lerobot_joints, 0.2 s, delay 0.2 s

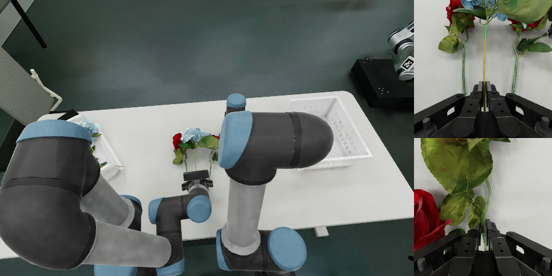R joints -187 -70 119 -133 -90 7, 487 -171 30, -11 2 -99, -23 -97 0, 7. L joints -267 -90 156 -157 -47 -89, 315 4 67, 68 3 -73, 4 -100 0, 4. Camera -99 -19 976, 57 -4 -82, -9 -100 -2
{"right_j1.pos": -186.6, "right_j2.pos": -70.5, "right_j3.pos": 119.1, "right_j4.pos": -132.5, "right_j5.pos": -89.5, "right_j6.pos": 6.5, "right_grip.pos": 8, "left_j1.pos": -266.8, "left_j2.pos": -89.6, "left_j3.pos": 156.0, "left_j4.pos": -157.0, "left_j5.pos": -47.3, "left_j6.pos": -88.8, "left_grip.pos": 5}

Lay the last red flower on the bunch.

{"right_j1.pos": -178.9, "right_j2.pos": -81.0, "right_j3.pos": 125.1, "right_j4.pos": -135.6, "right_j5.pos": -90.6, "right_j6.pos": 14.7, "right_grip.pos": 1, "left_j1.pos": -266.8, "left_j2.pos": -89.5, "left_j3.pos": 155.9, "left_j4.pos": -157.0, "left_j5.pos": -47.3, "left_j6.pos": -88.8, "left_grip.pos": 0}
